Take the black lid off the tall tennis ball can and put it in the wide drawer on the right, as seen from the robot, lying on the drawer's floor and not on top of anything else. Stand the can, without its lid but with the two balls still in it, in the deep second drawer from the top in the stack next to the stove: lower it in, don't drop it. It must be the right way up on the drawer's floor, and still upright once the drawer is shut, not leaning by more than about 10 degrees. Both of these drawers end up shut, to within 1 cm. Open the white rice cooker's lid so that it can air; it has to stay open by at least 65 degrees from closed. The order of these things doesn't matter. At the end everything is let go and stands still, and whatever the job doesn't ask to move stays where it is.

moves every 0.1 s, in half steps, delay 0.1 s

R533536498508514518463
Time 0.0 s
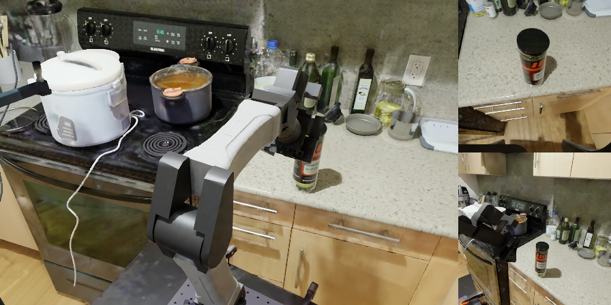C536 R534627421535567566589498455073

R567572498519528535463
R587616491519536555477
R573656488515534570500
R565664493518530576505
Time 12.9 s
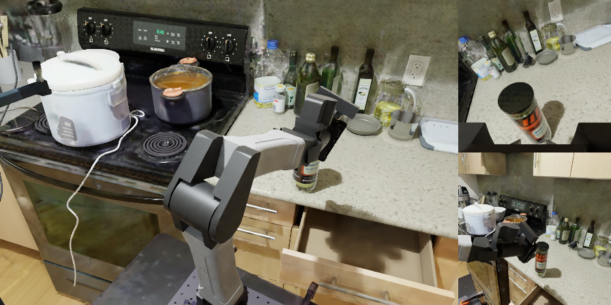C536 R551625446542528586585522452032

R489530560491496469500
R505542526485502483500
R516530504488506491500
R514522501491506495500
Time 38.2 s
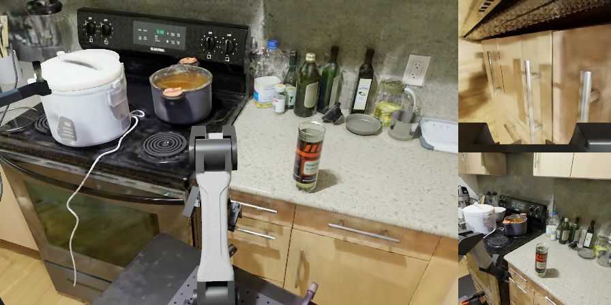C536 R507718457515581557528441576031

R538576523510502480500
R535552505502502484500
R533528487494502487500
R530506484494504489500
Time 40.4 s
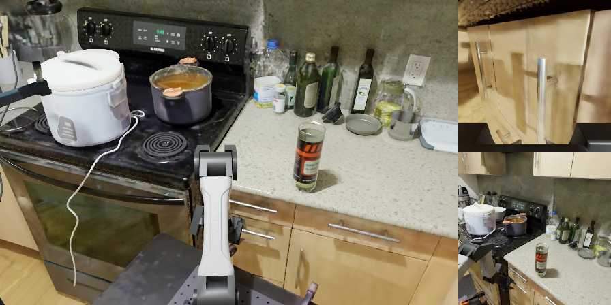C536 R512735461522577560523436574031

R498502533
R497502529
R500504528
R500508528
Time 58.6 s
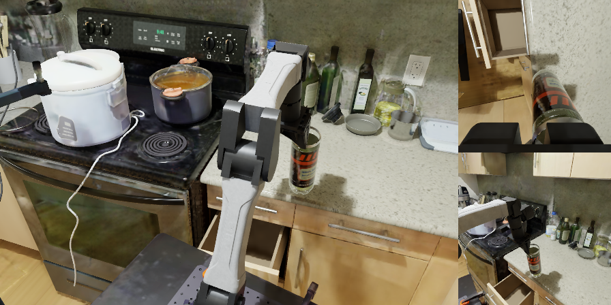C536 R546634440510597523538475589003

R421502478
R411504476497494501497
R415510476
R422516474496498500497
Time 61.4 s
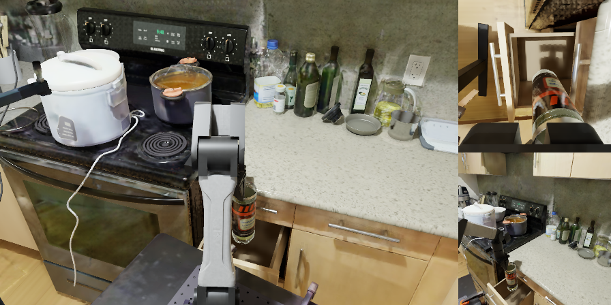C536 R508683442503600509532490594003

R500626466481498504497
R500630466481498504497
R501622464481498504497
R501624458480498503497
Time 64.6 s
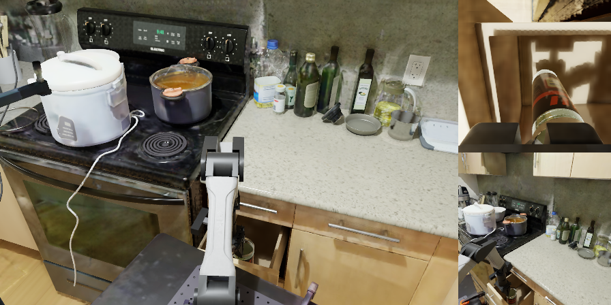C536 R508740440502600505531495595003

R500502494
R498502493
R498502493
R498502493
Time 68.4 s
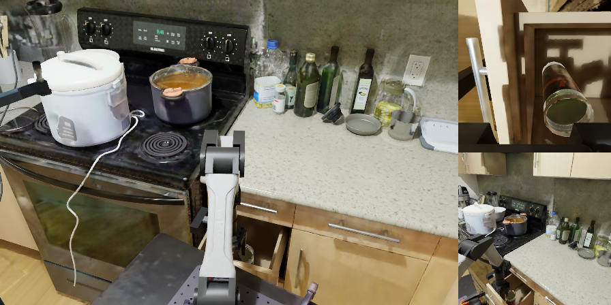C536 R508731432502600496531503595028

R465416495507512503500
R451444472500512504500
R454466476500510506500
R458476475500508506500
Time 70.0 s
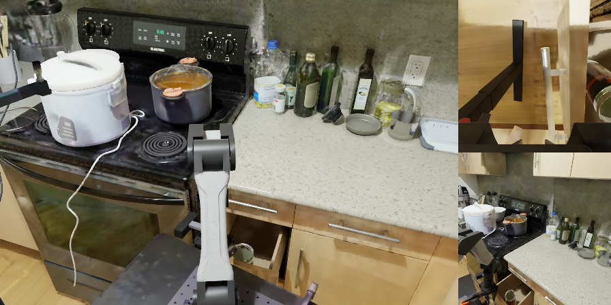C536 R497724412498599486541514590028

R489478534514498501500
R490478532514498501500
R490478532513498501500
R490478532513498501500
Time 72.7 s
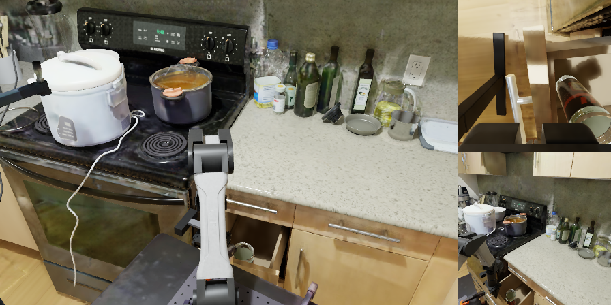C536 R495733427497600501541500591002

R547532557534482473505
R547528555534484473505
R548526549532486472505
R546524542530490473505
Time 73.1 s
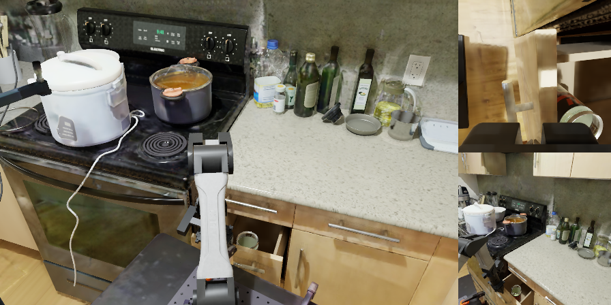C536 R500735441505596527535473590002

R546524537529494475505
R544524536529496475505
R544524536531498476505
R543524534531498476505
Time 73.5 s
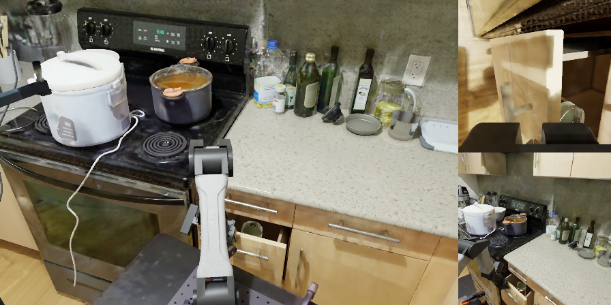C536 R504735454514585551529448580002

R540522529529498475505
R540522524521500478505
R540520524514500480505
R539520528514502482505
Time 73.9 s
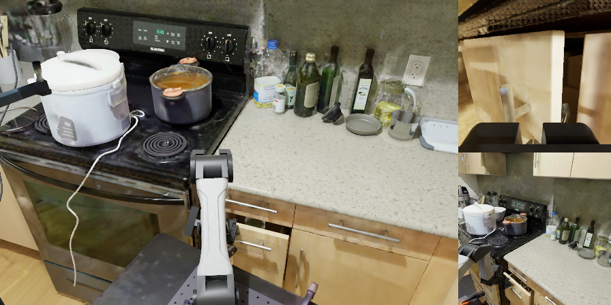C536 R507735463519571568524430567002

R539520528515502482505
R535518516508502486505
R532518510505502487505
R531518508507502488500
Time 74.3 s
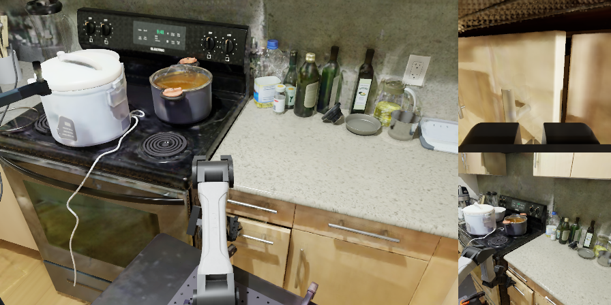C536 R510734469522563574520422560002

R532518510509504488500
R530518505504504489500
R529518503502504490500
R530518501504502489500
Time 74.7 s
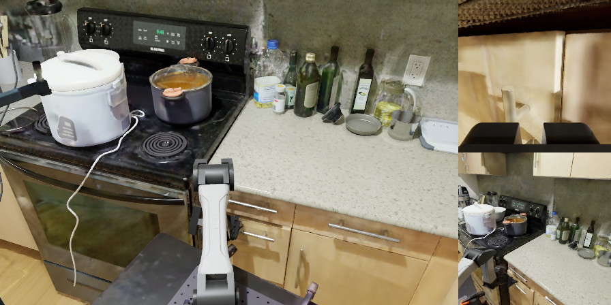C536 R511734473524558578518418555002

R531518503504502489500
R531518508504504489500
R530518505504504491500
R528518500501504492500
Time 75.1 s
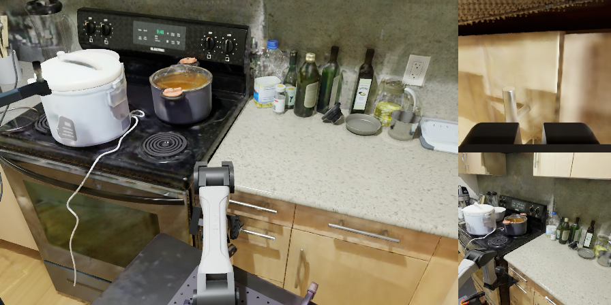C536 R511734475525554580516416551002

R528516500500504494500
R528516500500504494500
R528518500500504496500
R528516500500504496500
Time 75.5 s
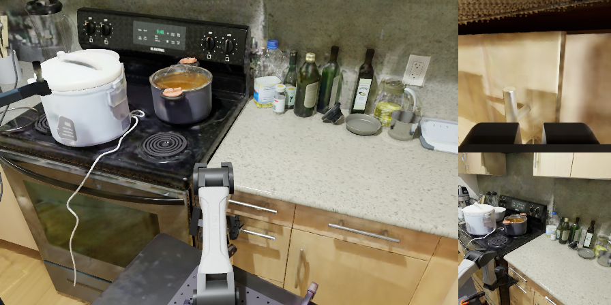C536 R511734475526553581516415551002

R528516500500502496500
R528516500500502496500
R528518500498504495500
R520500476487504499519
R512482453475502503519
R505448433472504506509
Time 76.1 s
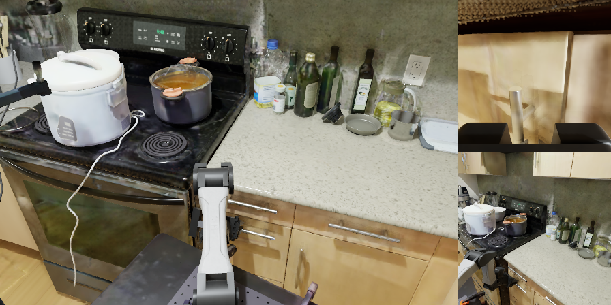C536 R511735473525556579516417554016

R496432417469504509500
R488412416472506513500
R486390421476508517500
R481370428483508517500
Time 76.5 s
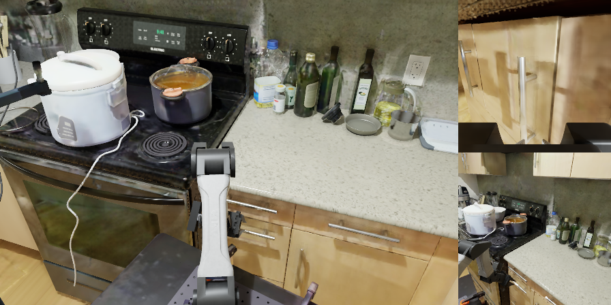C536 R512723460525572565520430569022

R475366432485508518500
R469374430482508519500
R465382430480508518500
R453384445494508526500
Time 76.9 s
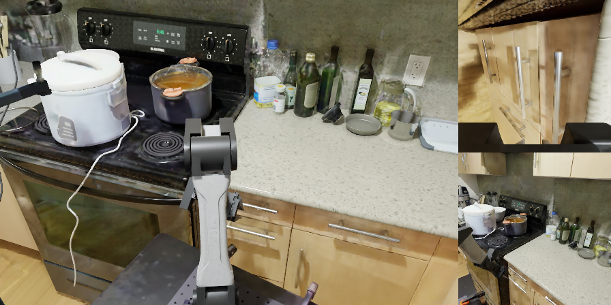C536 R508699449522581554528441576022

R439382463511510532500
R420378486530512544500
R406380493538512551500
R396390496538512556500
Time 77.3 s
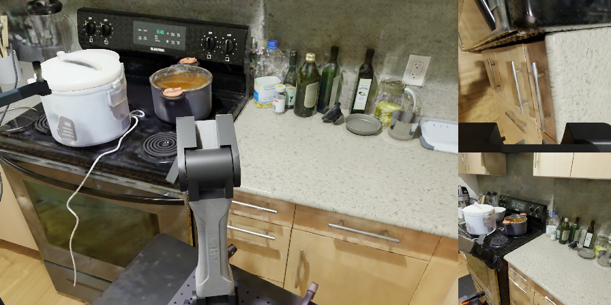C536 R497674446511577563540439568022

R393402493536512557500
R391414498536512557500
R390416507538514558500
R390428513529512558500
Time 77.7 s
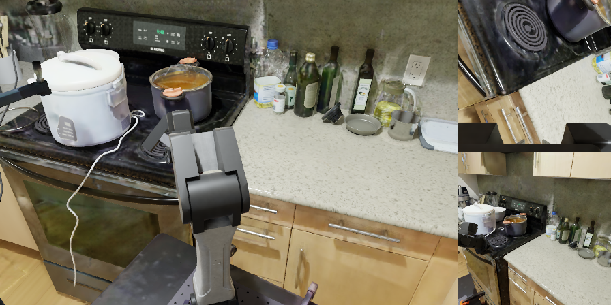C536 R478652450493557582560437549022

R391438520522510558500
R391440533516506558500
R386436546511500560500
R380458554505494560500
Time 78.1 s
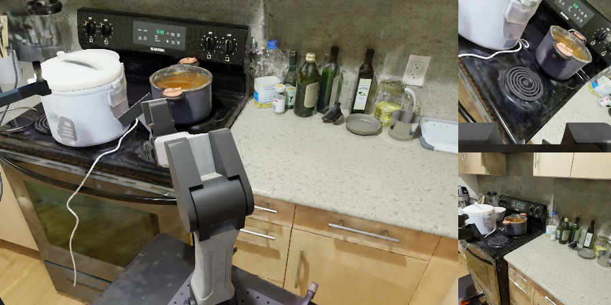C536 R458636455478537590578451539022

R372482558499488558500
R363496558497484557500
R359498559497482557500
R357496558499482558500
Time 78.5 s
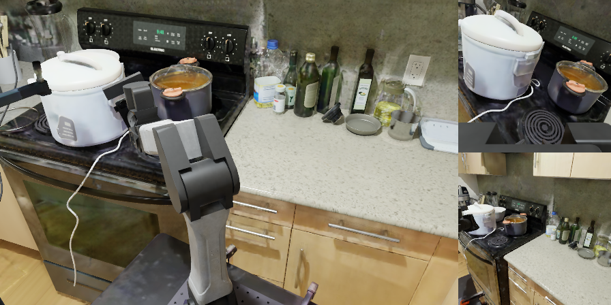C536 R437625465464520591588474541022

R359496559499482558500
R359500559497482557500
R360504561495480556500
R407518541492486538500
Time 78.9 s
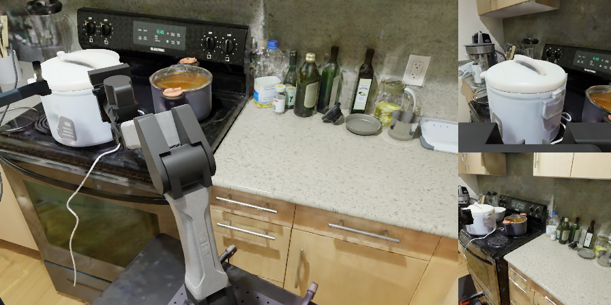C536 R410616477451496587587502549022

R452534520488492519500
R484534509491498507500
R491528512495500502500
R494532510
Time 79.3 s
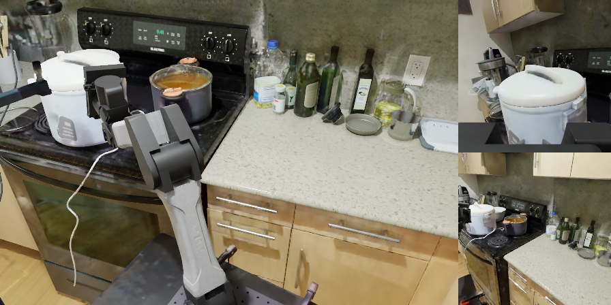C536 R405616478448493585585511552022

R494536510494500498500
R496536509494500498500
R497526507
R499510504
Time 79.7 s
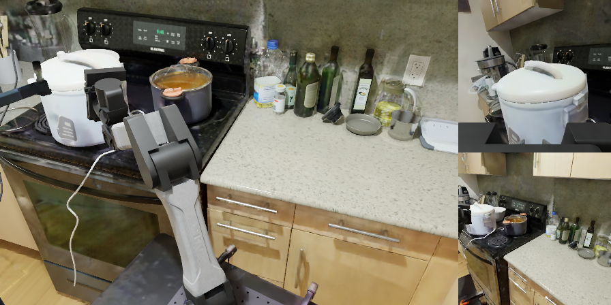C536 R404620479448496585585512552022

hold
R500494500
R502494501
R502496501
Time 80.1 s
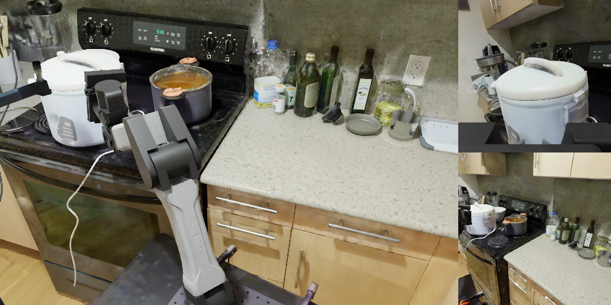C536 R404621479448496585585512552022

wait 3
R496498505485502522500
R491498512471504547500
R487502516457506565500
R486516518448508572500
R491524522442510576500
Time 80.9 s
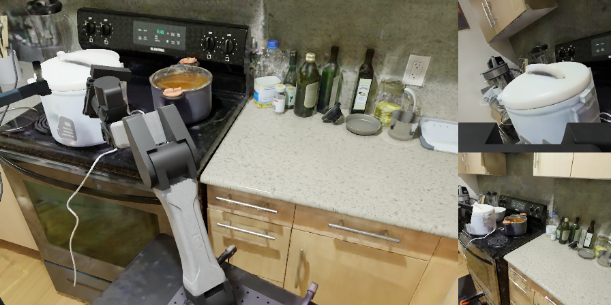C536 R400618480449495586578540549022

R495520524444512579500
R498514527443514581500
R500512528443514581500
R501510530444514583500
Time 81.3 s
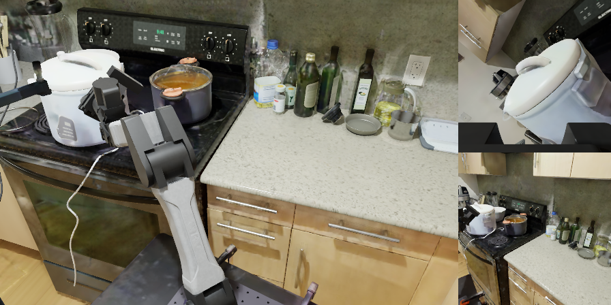C536 R397620482452500588560573532022

R501510530444516583500
R501512530442516583500
R499512530444516583500
R498510532444516583500
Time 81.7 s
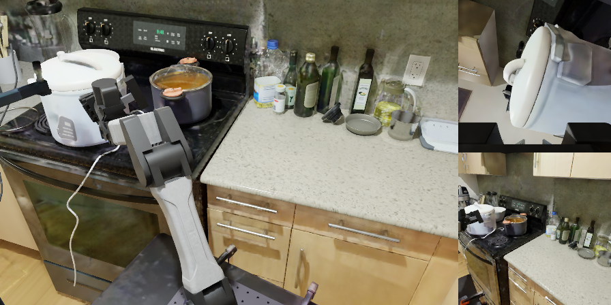C536 R395620486456507590522598503022

R498512532445514581500
R496512533459512561500
R494512536474510539500
R494514538486508520500
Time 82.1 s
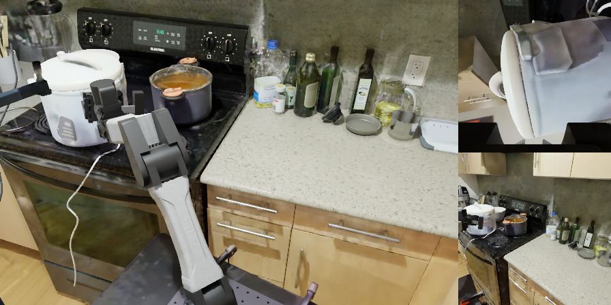C536 R393620489457512589491598482022

R495518541490508509500
R501520530492506503500
R507522520496506500500
R510522513496506499500
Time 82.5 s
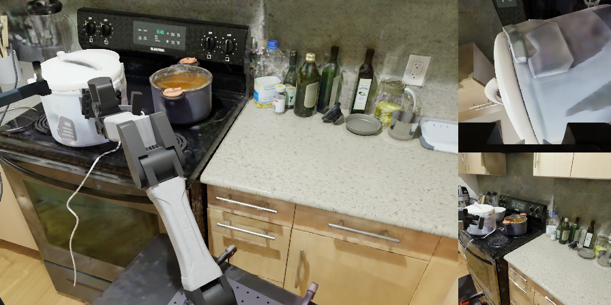C536 R390620493457512589485597479022

R510520513496506499500
R511520511496506499500
R511520511496506499500
R511518511496506499500
R510516508496504499500
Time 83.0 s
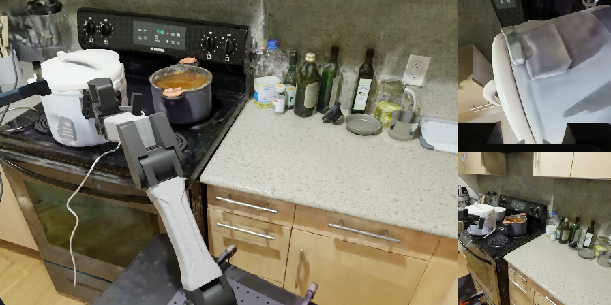C536 R391621494457513590484596479022

R507510505
R504506501
hold
hold
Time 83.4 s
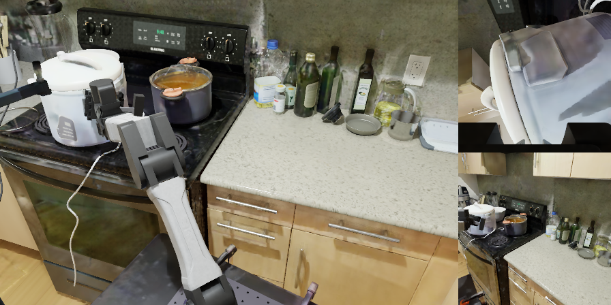C536 R392622495459514590484596478022

hold
R497500507
R495498513
R492492520
R494486521
R493482523
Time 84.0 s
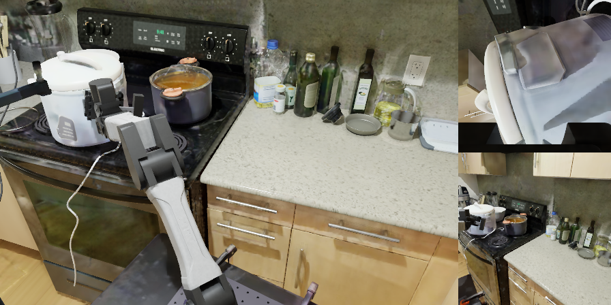C536 R391623497460516590485596476022

R494482521
R495482517
R495482517504500501500
R503478514
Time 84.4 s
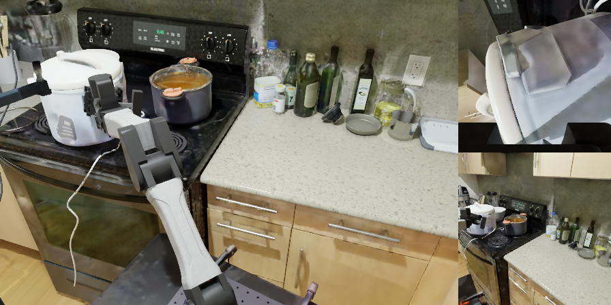C536 R390622500459516590485596476022

R508474512
R513470510506502502500
R515462510507502503500
R517456511509502504500
